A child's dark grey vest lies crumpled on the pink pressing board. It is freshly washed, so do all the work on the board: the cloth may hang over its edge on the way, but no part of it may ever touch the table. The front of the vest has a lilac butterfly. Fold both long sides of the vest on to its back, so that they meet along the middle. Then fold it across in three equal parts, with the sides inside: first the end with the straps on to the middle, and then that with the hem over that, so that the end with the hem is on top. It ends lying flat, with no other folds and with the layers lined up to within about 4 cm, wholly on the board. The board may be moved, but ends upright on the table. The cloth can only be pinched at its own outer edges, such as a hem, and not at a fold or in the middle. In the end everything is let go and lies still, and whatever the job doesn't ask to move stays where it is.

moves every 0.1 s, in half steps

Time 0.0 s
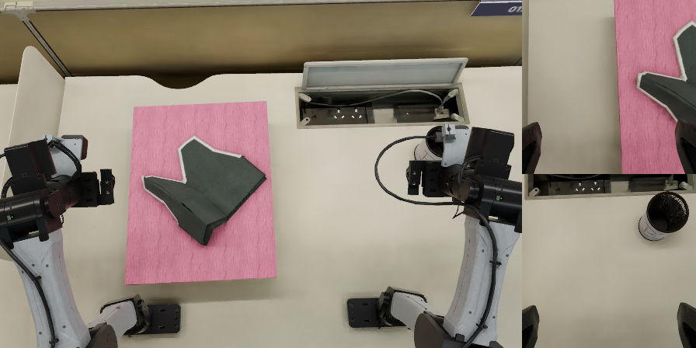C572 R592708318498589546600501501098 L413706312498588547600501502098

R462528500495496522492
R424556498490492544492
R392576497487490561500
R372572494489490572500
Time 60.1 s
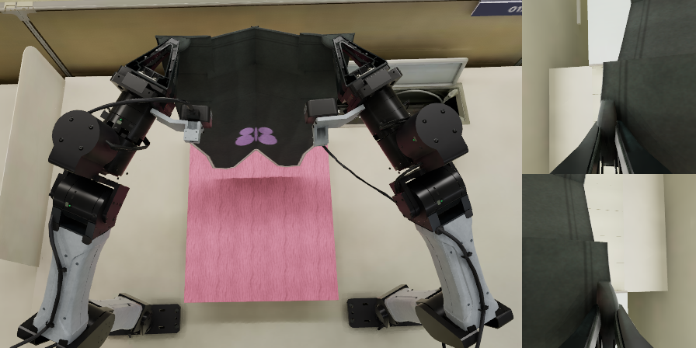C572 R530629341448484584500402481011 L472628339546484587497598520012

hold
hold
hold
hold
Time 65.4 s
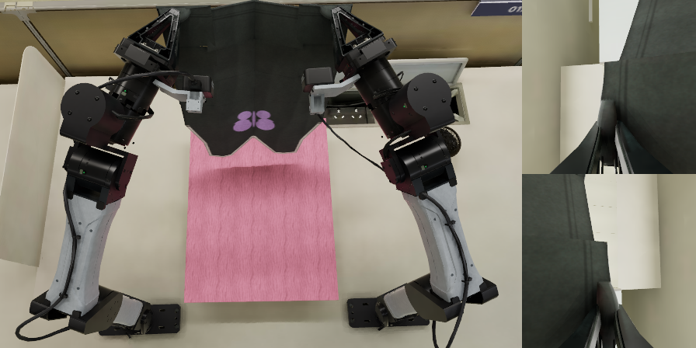C572 R530629357449478583501403476011 L472627353545475586499596528012

R496500590516498499490 L503512600516502505490
R496496586518498499490 L502504594518502505490
R498498586516498497490 L500504594518502505490
R498508576512498497490 L498514584514502505490
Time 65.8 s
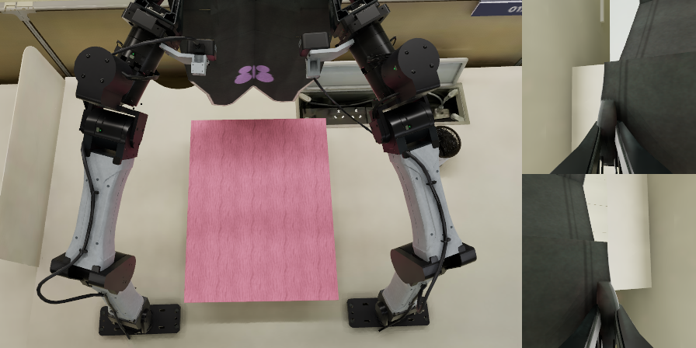C572 R530630372450471581503405468011 L472627368545467583499593537012

R499514566508498496490 L499522572508502504490
R499526530500498496490 L500536536494502504490
R500534500492498498490 L498542506486502503490
R502544458482498497490 L498552464476500501490
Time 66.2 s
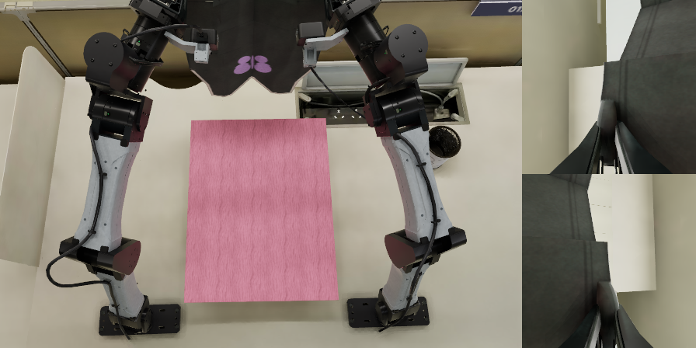C572 R529638380448476582501404472011 L472634375547472584498594533012

R508540418478500499490 L497556432468500500490
R514520381484500501490 L495542394472500499490
R511510358488500503490 L498528374480500495490
R511532360488502503490 L502546370484500495490
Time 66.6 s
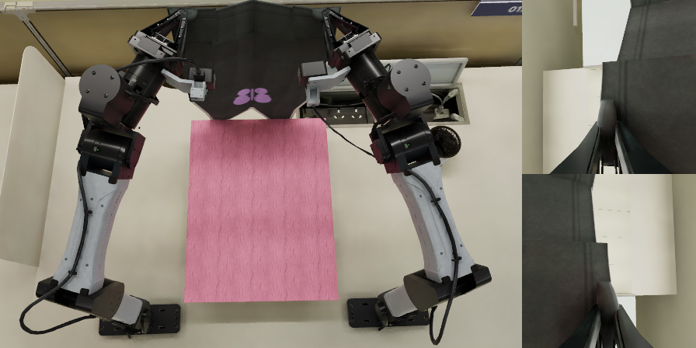C572 R529645362446486583500401484011 L472641359548485587497598518012

R510562374486504503490 L502574382484498497490
R509596384486506501490 L501608392484496499490
R509612388488506501490 L501624396484494499490
R514622383486508501490 L499636386482494499490
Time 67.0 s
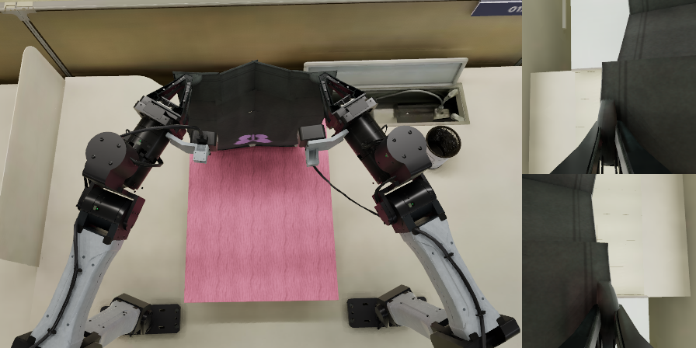C572 R529660341445493583500400492011 L473657338549492587497599510012

R516624375484508501490 L498636380482494497490
R518626367484508501490 L494638372480494497490
R520630365482510503490 L494640370478492497490
R522636367478512501490 L492646369476490499490
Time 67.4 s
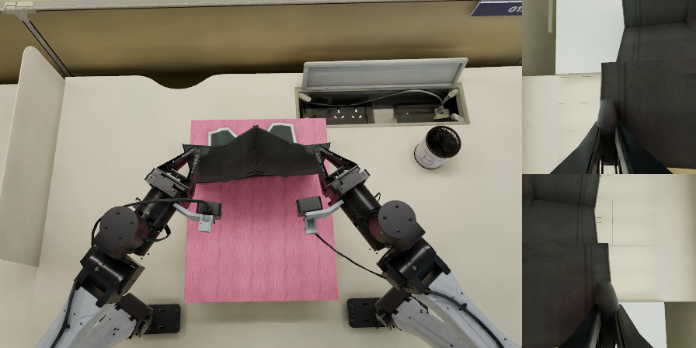C572 R528681315442501581499400501011 L475678313552500586498600501012

R526644373476516501490 L488652373474488499490
R530644381478520501490 L484656381474484501490
R533646389478524501490 L479656387476480501490
R541644398478528501490 L471652395478474499490
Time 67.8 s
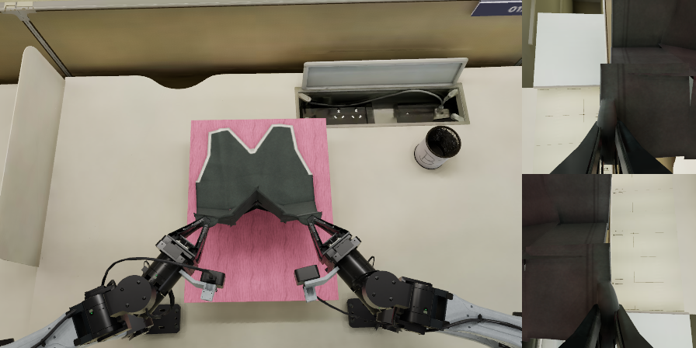C572 R527704288437513576495401513011 L478701286558512580495599488012

R545642404480532501490 L466652404478468499490
R546632414482536509490 L460642416480464495490
R540614422483538523490 L462624424485460483490
R524600423480536541490 L475606427484462463490
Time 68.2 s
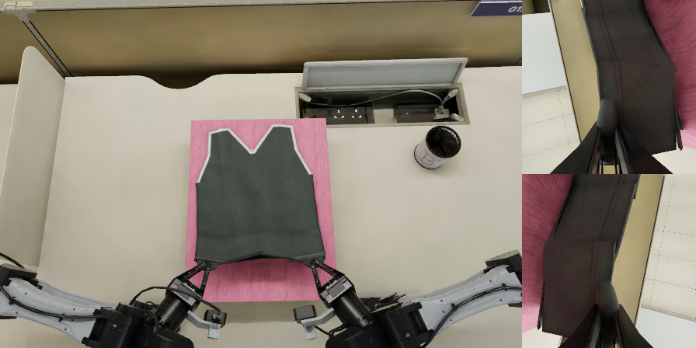C572 R531729273447530579476405520011 L475726271549530581476595479012

R513602402474526551490 L488610407480470453490
R506576412473520553490 L498580416478480449490
R503554428477516553490 L499554430480484449490
R504532448480514551490 L499532446482486449490
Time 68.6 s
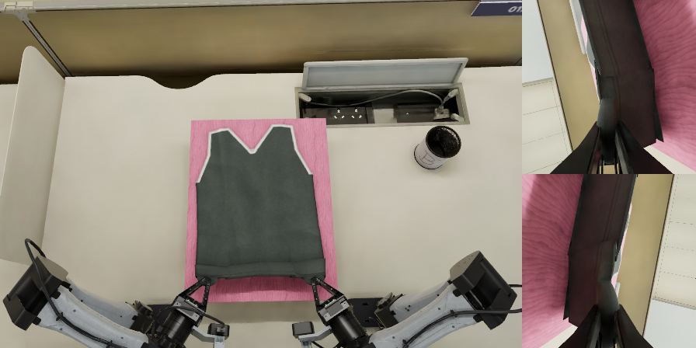C572 R533739265451529582479405522011 L474737264545531584478595477012

R502514468478512549490 L502516464484486449490
R497504484478510545490 L505506478480488453490
R496496494485506529490 L504500490482492463490
R498496496493502516490 L502498496491498480490
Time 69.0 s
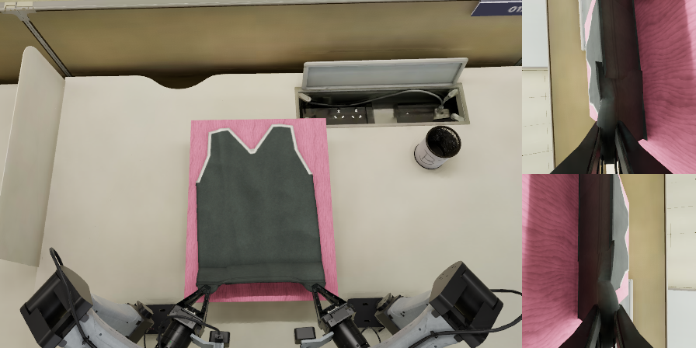C572 R533740262450528582498405531011 L474738260545528585496595470012

R498498498498500508490 L502498498496500490490
R498498498
hold
hold
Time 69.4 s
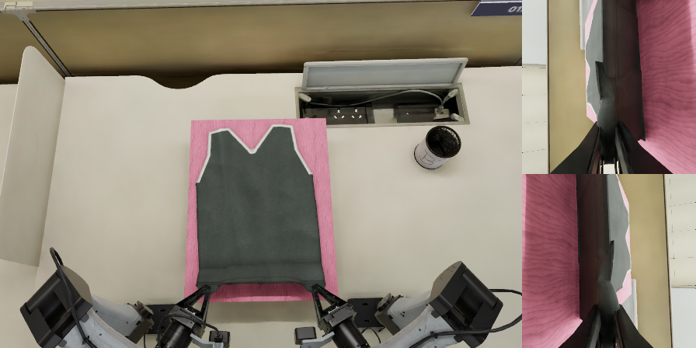C572 R533740262450528582501405533011 L474739260545529584499595468012

hold
hold
hold
hold
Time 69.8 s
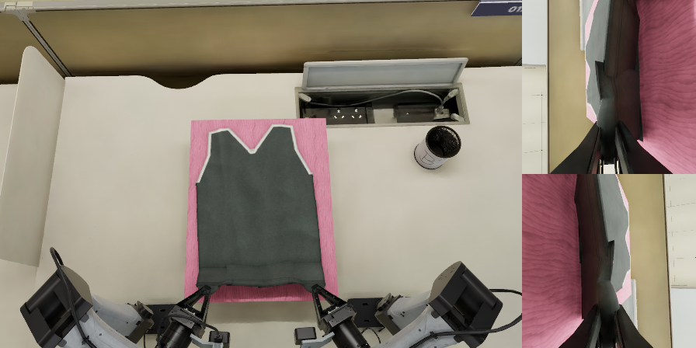C572 R533740261450528582501405532011 L474738260546528584499595468012

hold
hold
hold
hold
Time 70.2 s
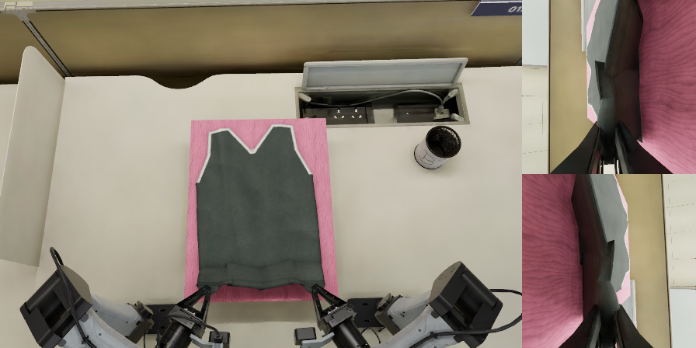C572 R532740261449527582501405532011 L474738260546528584500595469012

hold
hold
R500500500500498498524 L498502500502500500523
R500500500500498498524 L498502500502500500523
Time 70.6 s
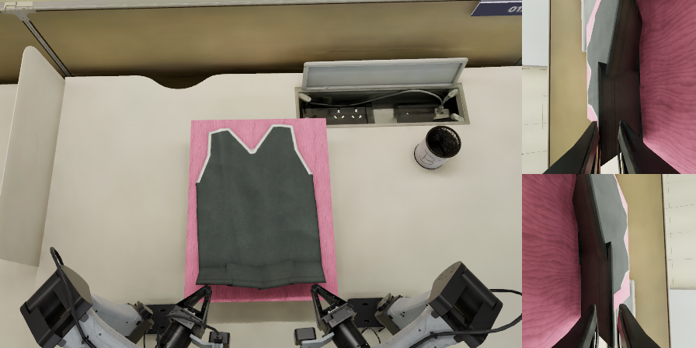C572 R532740261449527582500405531025 L474738260547528584500595469025

R500500500500500500517 L498502502502500500517
L498502502
L496502502
L496502502
